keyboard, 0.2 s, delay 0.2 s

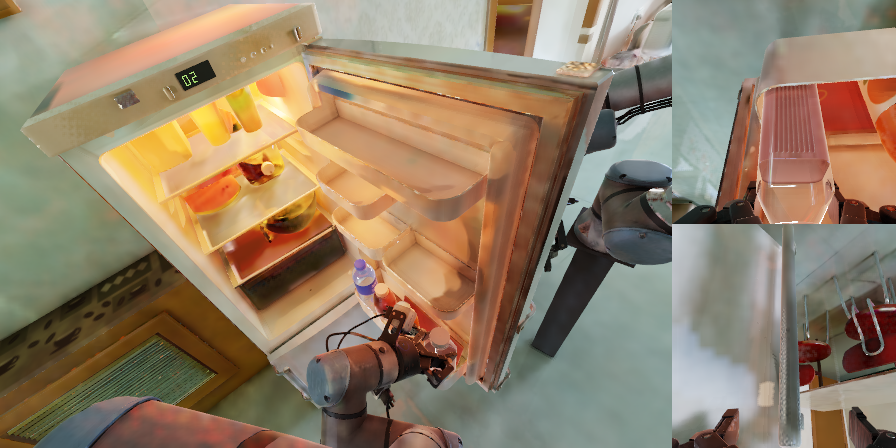R 234 568 363, -24 50 -83, 96 0 -28, 88. L 60 691 282, 67 64 37, -49 0 87, 55. Camera 808, -18 68 71, 97 25 0

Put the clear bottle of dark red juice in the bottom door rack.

R> x1 L> f8 x39
